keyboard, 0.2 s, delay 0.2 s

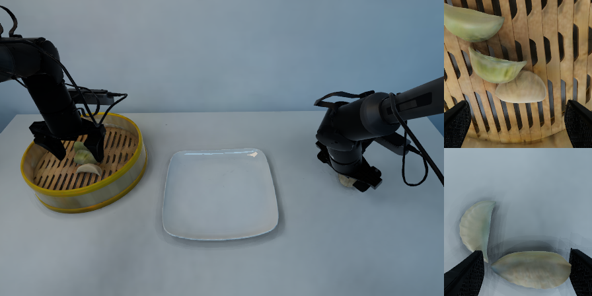R 272 487 415, 41 86 29, 56 1 -83, 70. L -313 430 430, -1 100 -1, 100 1 -9, 78. Camera 513, -1 70 72, 100 2 0

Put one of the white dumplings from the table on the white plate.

R> x29 L> x1
